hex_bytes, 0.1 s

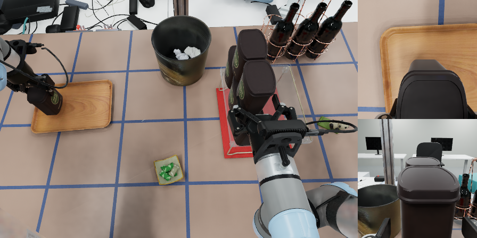R 173 501 291, -3 18 98, 100 -1 3, 88. L -520 695 432, -1 100 -1, 100 1 4, 71. Camera 804, -3 91 42, 100 4 0

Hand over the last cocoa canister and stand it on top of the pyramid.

8027FB7D18008008000008007FB7C7800800800A4F
